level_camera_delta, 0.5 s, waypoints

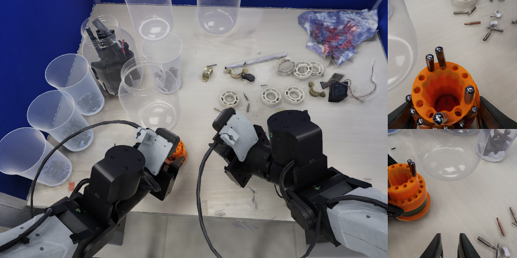R 37 489 206, -66 54 53, 59 -7 80, 15. L -64 521 196, 44 57 69, 84 0 -54, 53. Camera 564, -2 90 44, 100 2 0

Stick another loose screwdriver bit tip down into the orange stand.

R562472591513450409499 L500500500500500500489
